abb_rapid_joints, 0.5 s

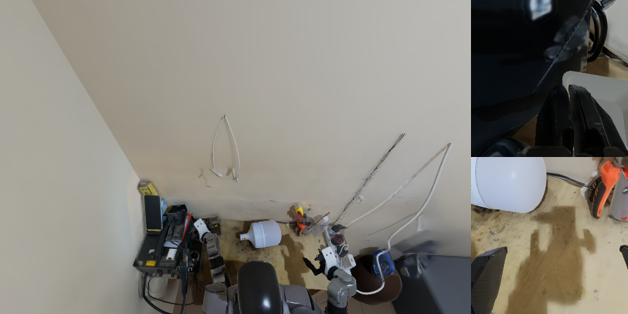R joints 15 -37 -64 -47 10 78 84, 170 -275 182, 73 33 -60, 36 -93 -7, 81. L joints -34 -3 23 -4 0 56 38, 348 282 65, 57 63 -52, 67 -73 -15, 2. Camera -97 63 1097, 69 -1 -72, -3 -100 -1
T_ROB_R: MoveAbsJ [14.9,-37.0,-64.4,-47.4,9.6,78.1,83.9], vmax, fine, tool0;
T_ROB_R: g_MoveTo 81.4;
T_ROB_L: MoveAbsJ [-34.0,-2.7,22.7,-3.9,0.1,55.7,37.8], vmax, fine, tool0;
T_ROB_L: g_MoveTo 2.2;

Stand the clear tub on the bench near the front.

T_ROB_L: MoveAbsJ [-33.6,-3.0,21.6,-6.0,0.4,55.5,37.7], vmax, fine, tool0;
T_ROB_L: g_MoveTo 0.0;
